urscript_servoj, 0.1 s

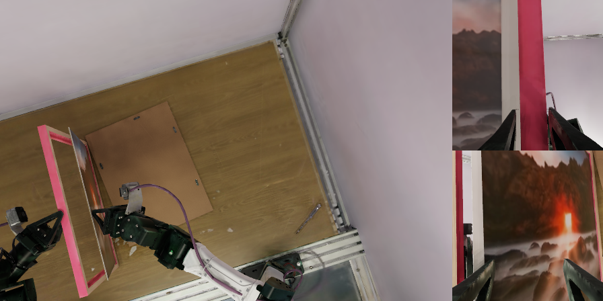R joints 45 96 80 -10 -10 73, 345 79 268, 50 75 -44, -7 -47 -88, 52. L joints 2 76 55 14 60 -82, 367 170 324, 52 -85 -6, 1 -7 100, 21. Camera 331 -248 1233, 8 -2 -100, -29 -96 0
servoj([0.7878, 1.6744, 1.4002, -0.1775, -0.1822, 1.2736]) # right
rq_move(108) # right
servoj([0.0327, 1.3286, 0.9550, 0.2397, 1.0457, -1.4247]) # left
rq_move(196) # left

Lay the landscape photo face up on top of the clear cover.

servoj([0.7868, 1.6702, 1.4049, -0.1580, -0.1906, 1.2358]) # right
rq_move(109) # right
rq_move(255) # left
